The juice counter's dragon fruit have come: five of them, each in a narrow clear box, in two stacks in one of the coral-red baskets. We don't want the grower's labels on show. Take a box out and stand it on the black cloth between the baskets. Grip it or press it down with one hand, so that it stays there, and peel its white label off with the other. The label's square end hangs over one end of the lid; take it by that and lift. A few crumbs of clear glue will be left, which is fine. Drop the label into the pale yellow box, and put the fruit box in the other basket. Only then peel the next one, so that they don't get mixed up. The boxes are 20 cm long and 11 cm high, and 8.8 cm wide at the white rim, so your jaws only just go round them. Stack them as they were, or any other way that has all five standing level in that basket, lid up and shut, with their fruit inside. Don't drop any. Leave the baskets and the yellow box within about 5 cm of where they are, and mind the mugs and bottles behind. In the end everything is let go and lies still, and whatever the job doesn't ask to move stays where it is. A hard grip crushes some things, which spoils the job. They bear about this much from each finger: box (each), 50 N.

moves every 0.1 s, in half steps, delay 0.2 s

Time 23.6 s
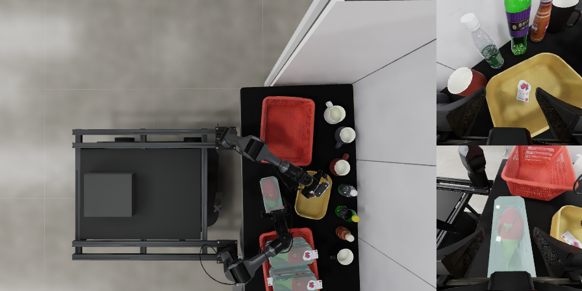C589 R560966190489567573599501515098 L620970205559574469440515421099

R504430442496554502500 L450464526486506508500
R506440436496556502500 L430496510490522512500
R508444432498558504500 L418522498494530514500
R510450428500558504500 L414536490496536512500
R510452428500558502500 L414536488496538510500
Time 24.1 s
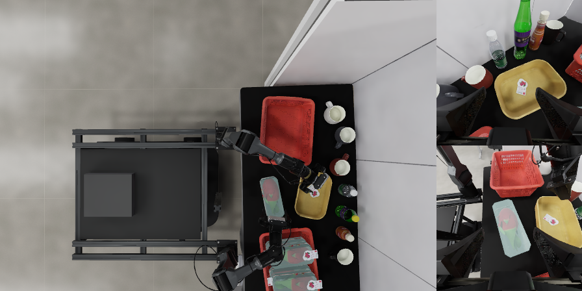C589 R560951179510570571599502484098 L613958211558572461440506420099

R510456426502556500500 L414532490496538506500
R508460424502556500500 L412528490494536502500
R508464422504556500500 L412520496498534498500
R506468420504556500500 L412516500500534496500
R504472420502556500500 L414514504504532496500
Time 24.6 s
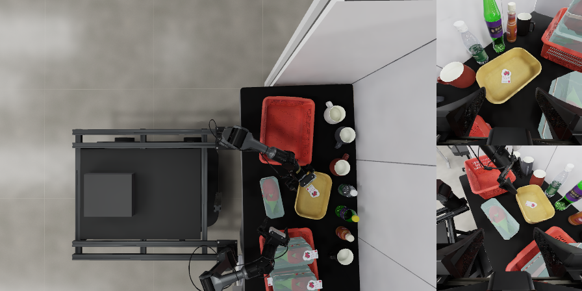C589 R561941165534570562586503449098 L597962209545571446422502438099

R502476418502554500500 L412514504506530500500
R500482416502554500500 L410516502506530504500
R498484414502554500500 L408518500504530506500
R496488412502554500500 L406518498502532508500
R494492412500554500500 L406516496502530510500
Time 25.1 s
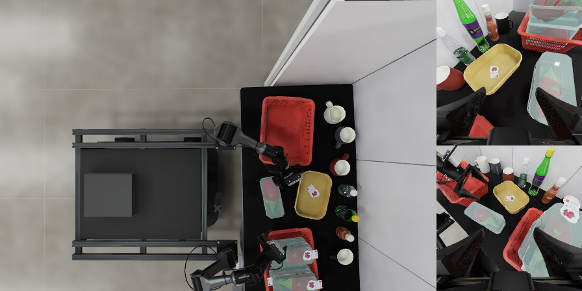C589 R562935147556570544559502420098 L579962211536571439411507456099

R496496440500538500500 L432514494500522510500
R496500446500534500500 L438514494500520512500
R496500448500530500500 L440514494500518512500
R494500448500530500500 L438512494500518512500
R494500458500526500500 L444512494500516512500
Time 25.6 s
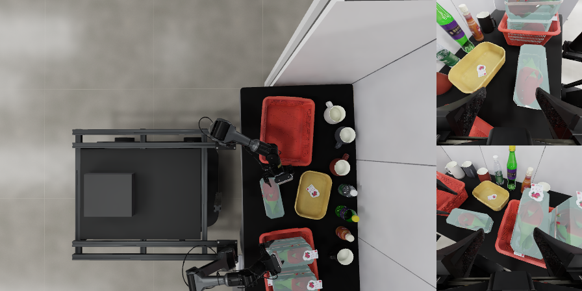C589 R561934135565571528538502407098 L569962211527572436406506467099

R494500466500522500500 L452512494500514510500
R496502470500518500500 L458512494500512510500
R496500472500516500500 L460512494500512510500
R496500476500516498500 L462512494500512510500
R496500478500514498500 L464512494500512510500
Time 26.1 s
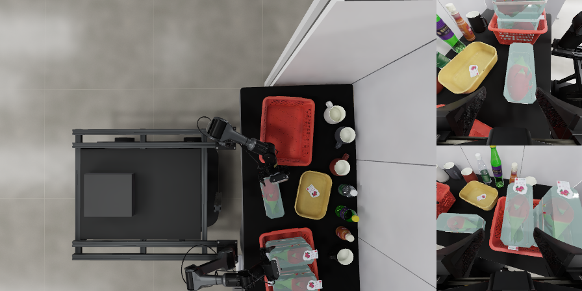C589 R560935127566573517524501403098 L562962211521572434404503473099

R496498478500514498500 L464512496500510508500
R496500480500512498500 L464510496500510508500
R496500484502510498500 L470512494500508508500
R496498490502508498500 L474512494500508508500
R498498494 L478512496500506508500
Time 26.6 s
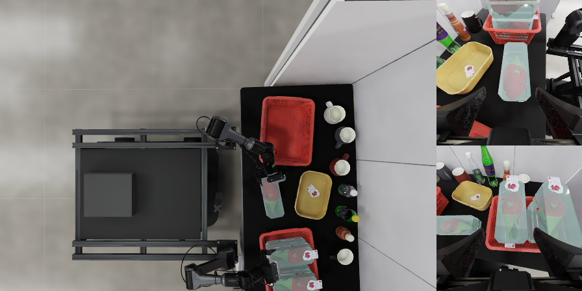C589 R560935123567573511517499401098 L559962211518572433403502476099

L480512496500506508500
R498496498 L480514496500506508500
R498496498 L480514496500506508500
L484510496500504506500
L490506496
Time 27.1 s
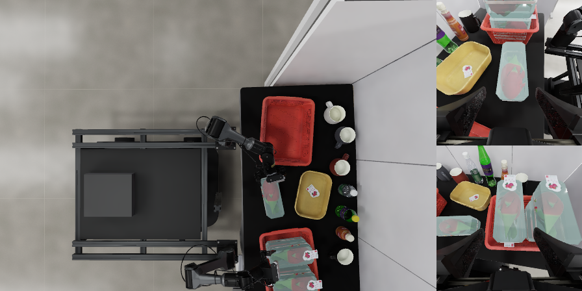C589 R560935123567574510515500401098 L558962211516573433403501477099

L496504498
hold
hold
hold
hold
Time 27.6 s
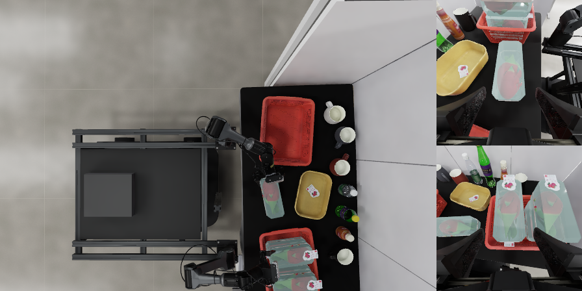C589 R559935123567573510514500401098 L556963211514573433402499479099

L508504484506502502500
L514506466512502504500
L524510448516500502500
L532514440516498500500
L532526440514498498500
L528534444510498496500
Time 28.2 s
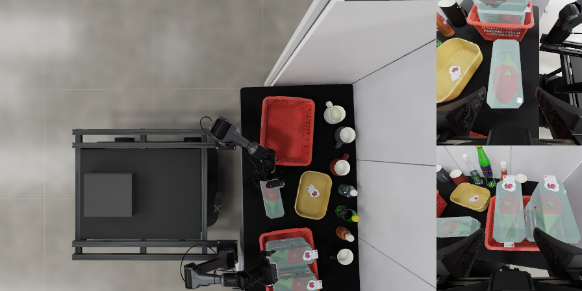C589 R559935123568573510514500401098 L555966205508578438402496483099

L522524462506498496500
L520526468504496496500
L520526472502496494500
L520524472502496494500
L520520478500496494500
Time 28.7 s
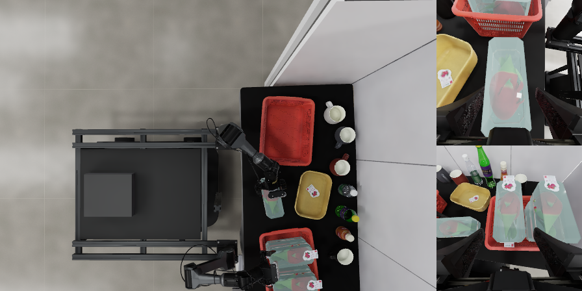C589 R559935123568573510514500401098 L558974195506582444402496483099

L518516482500496494500
L518512484500496494500
L514512486
L514512486
L514512486
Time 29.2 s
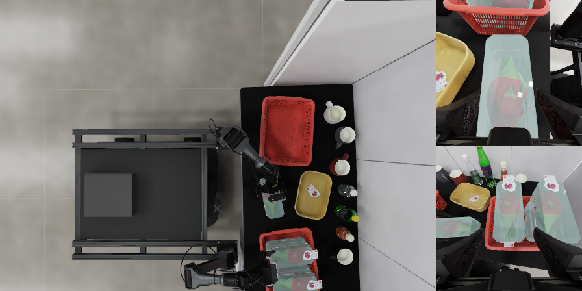C589 R559935123568573510514500401098 L559978192507583445402497483099

L514512486500498496500
L512508490
L510502492
L512496494
L512496494
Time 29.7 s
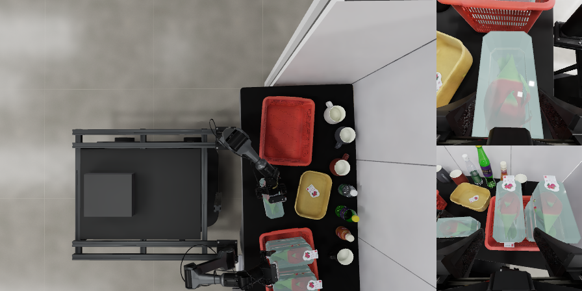C589 R559935123568573510514500401098 L559981191507584446402497483099

L512496494
L512496494
L510496496
L508496496
L504496498
L502496498
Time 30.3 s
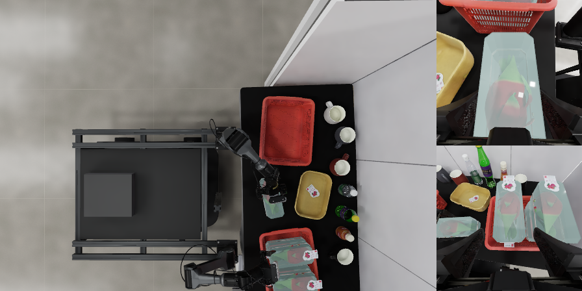C589 R559935123568573510514500401098 L560981190508583445402498482099

L502496498
hold
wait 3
L500500502500498500492
L500500500500498500492
L500500500500500500485
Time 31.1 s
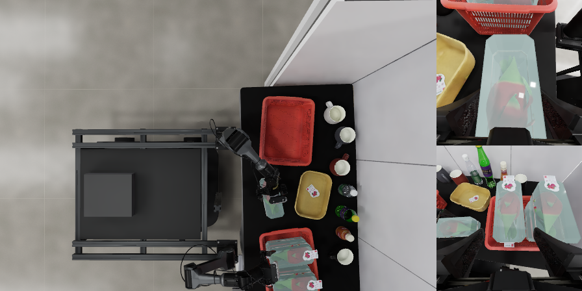C589 R559935123568573510514500401098 L560981190509583445402499482097

L500500502500500500485
L500500502500500500485
L500500502500500500492
L500500502500500500492
L500478502500498500492
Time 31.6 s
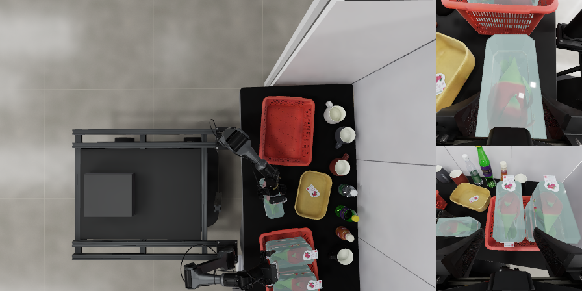C589 R559935123568573510514500401098 L561981190509583445402499481085

L500456502500496500490
L500424502500488500490
L502394500498482500490
L506378512496474498490
L508376526496468498490
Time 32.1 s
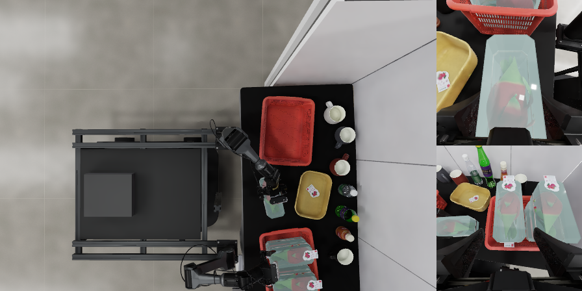C589 R559935123568573510514500401098 L561976191510584447402498478085

L510390542496470498490
L510404550496472498490
L514418558496474498490
L518428566496474498490
L520440576496472498490
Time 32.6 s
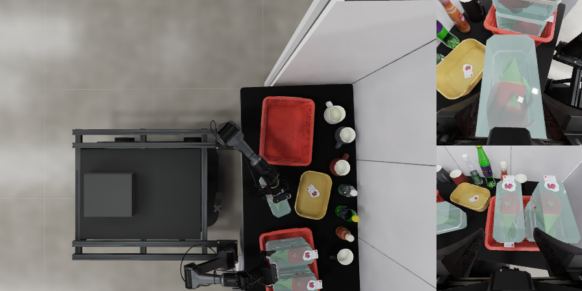C589 R559935123568573510514500401098 L562955198521585451409499459085

L520452580496472496490
L520464584496470496490
L520476584496470496490
L518488588498470498490
L518492588498470500490
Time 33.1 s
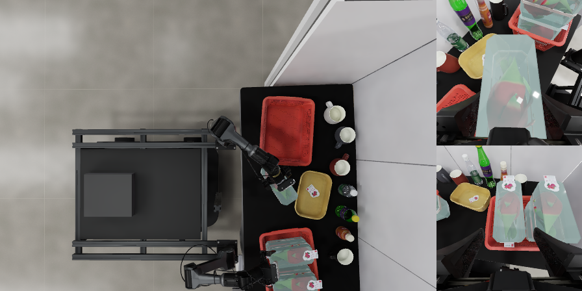C589 R559935123568573510514500401098 L566948212530584455417499444085

L516492586498472498490
L516490584498472498490
L514488582498474498490
L514490582496474498490
L512490582496474496490
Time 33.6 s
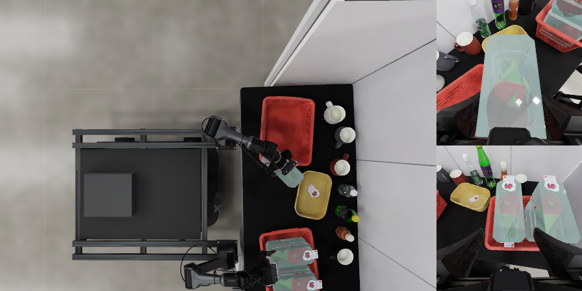C589 R559935123568573510514500401098 L571948231539584463432499427085

L512490580496474496490
L514490580498474496490
L514490580498474498490
L514490580498474498490
L514490580496474496490
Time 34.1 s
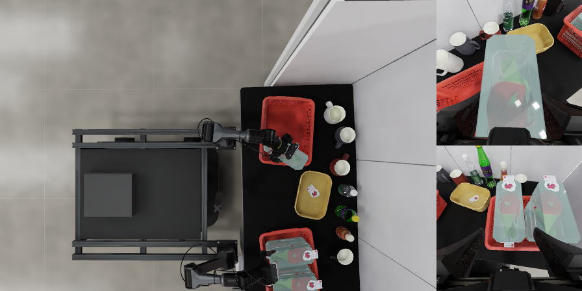C589 R559935123568573510514500401098 L575948251546584473450500414085

L516488580496474496490
L518488578498474496490
L520490578498474496490
L522488580498474496490
L524486582498474496490
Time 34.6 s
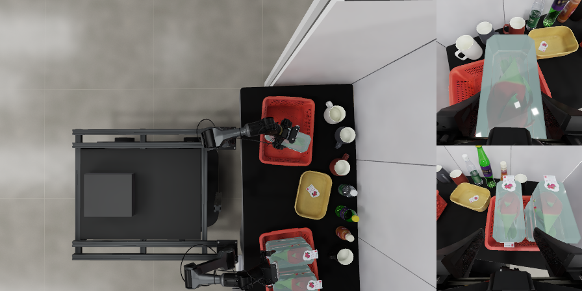C589 R559935123568573510514500401098 L577948267550584481466499406085

L524484582498474494490
L522498578498474494490
L522510574498476494490
L522532558500482494490
L520554542500486494490
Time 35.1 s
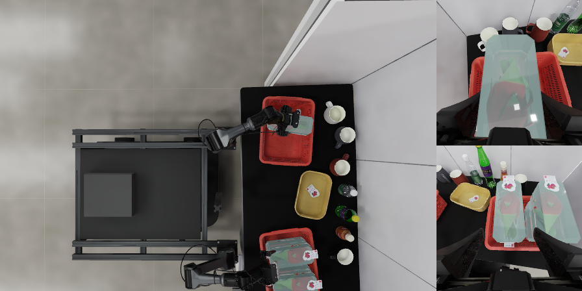C589 R559935123568573510514500401098 L580949284552585490485498401085

L514570522500492494490
L510576512500496494490
L508572508500498494490
L510562506500498494490
L510542506500496492490
